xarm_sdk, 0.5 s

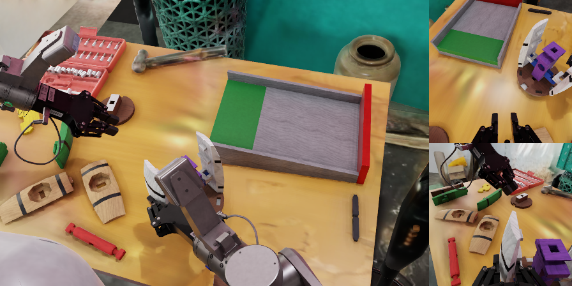R 356 5 113, 59 74 -34, 78 -63 -1, 19. L 471 120 149, 20 -72 -67, -96 -27 0, 18. Camera 12 -202 725, 60 17 -78, 19 -98 -8
right.set_servo_cartesian([355.8, 4.9, 112.8, -178.6, -70.1, 50.0])
right.set_gripper_position(228)
left.set_servo_cartesian([470.6, 120.1, 149.2, -179.9, -48.0, -74.3])
left.set_gripper_position(220)

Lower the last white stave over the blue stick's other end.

right.set_servo_cartesian([359.4, 0.8, 105.5, -179.1, -70.0, 50.4])
right.set_gripper_position(0)
left.set_servo_cartesian([470.3, 120.1, 149.1, -179.9, -47.9, -74.3])
left.set_gripper_position(214)
